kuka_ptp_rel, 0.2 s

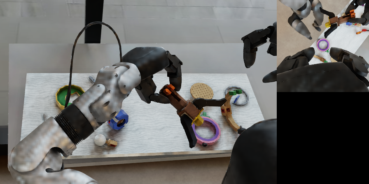R joints -64 -79 37 -4 20 8 38, 301 -137 295, -22 41 -89, 74 67 12, 32, tips -21 79 124, -19 117 116, -53 60 56. L joints -51 53 -38 -19 -15 27 -18, 299 23 221, -20 -57 -80, 74 -62 26, 23, tips 2 67 127, 1 97 130, 42 40 58. Camera -135 202 780, 61 -16 -78, -8 -99 14

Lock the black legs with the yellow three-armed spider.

R: GRIP(37.4)
L: PTP_REL {A1 -4.22, A2 0.29, A3 -4.46, A4 -1.55, A5 5.55, A6 1.89, A7 -1.11}
L: GRIP(0.0)
